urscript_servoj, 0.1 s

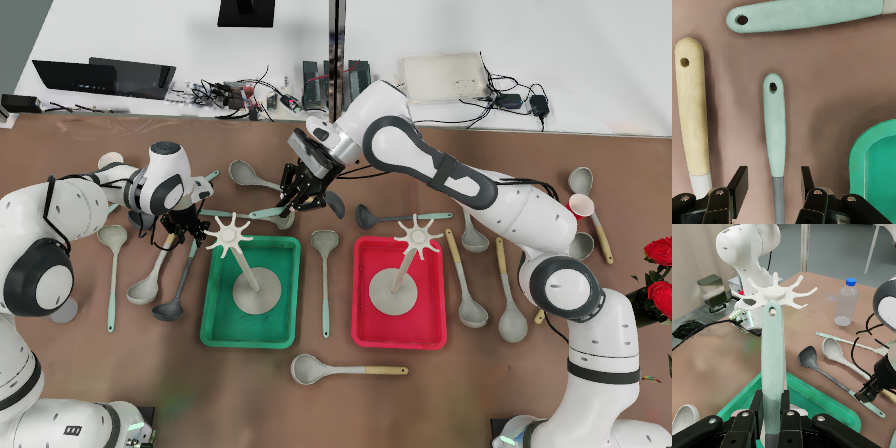R joints 3 65 75 -58 -7 106 -76, 463 108 382, -52 65 -56, 78 62 0, 18. L joints -1 28 -13 -114 7 125 -8, 511 416 49, -29 5 -96, -15 -99 0, 48. Camera 25 -16 1267, 42 0 -91, 4 -100 2
servoj([0.0592, 1.1324, 1.3061, -1.0174, -0.1205, 1.8491, -1.3343]) # right
rq_move(204) # right
servoj([-0.0260, 0.4904, -0.2256, -1.9945, 0.1196, 2.1746, -0.1433]) # left
rq_move(116) # left

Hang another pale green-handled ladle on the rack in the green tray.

servoj([0.0633, 1.1324, 1.3021, -1.0208, -0.1242, 1.8550, -1.3309]) # right
rq_move(255) # right
servoj([-0.0264, 0.5031, -0.2233, -1.9904, 0.1225, 2.1848, -0.1431]) # left
